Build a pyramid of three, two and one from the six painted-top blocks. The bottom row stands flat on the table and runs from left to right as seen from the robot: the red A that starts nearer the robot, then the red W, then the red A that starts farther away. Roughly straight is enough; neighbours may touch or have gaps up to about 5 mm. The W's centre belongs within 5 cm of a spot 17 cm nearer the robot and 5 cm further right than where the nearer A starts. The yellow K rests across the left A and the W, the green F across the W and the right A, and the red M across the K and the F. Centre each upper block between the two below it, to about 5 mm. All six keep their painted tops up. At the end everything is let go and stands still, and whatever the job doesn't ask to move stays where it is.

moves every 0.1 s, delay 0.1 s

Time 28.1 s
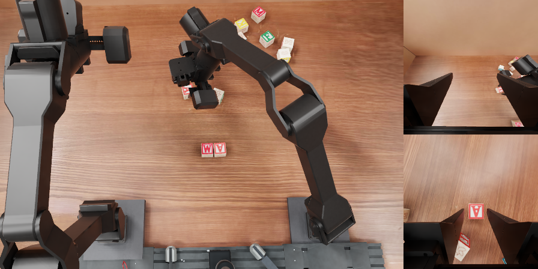C572 R488714353463592492476499597044 L442644351499565576600500501087

R497507499
R497505499
R499504500500500500495
R500501500500500500495
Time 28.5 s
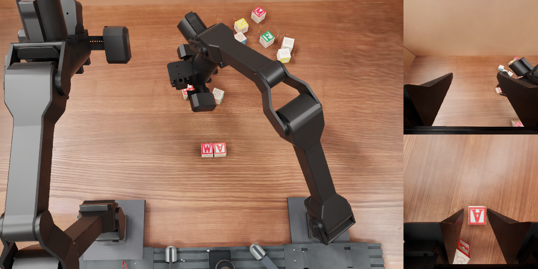C572 R486716353463592492476499597042 L442644351499565576600500501087

R500500500500500500492
R500500500500500500492
R500500500500500500495
R500500501500500500492
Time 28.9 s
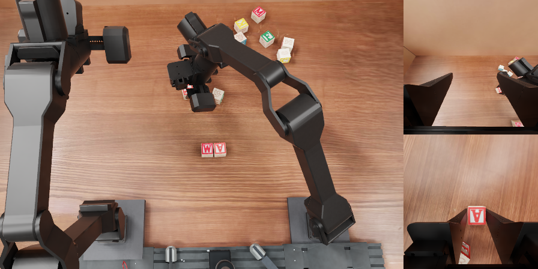C572 R486717353463592492476499597031 L442644351499565576600500501087

R500500500500500500495
R500500500500500500495
R500492500500500500492
R500484500499500500495
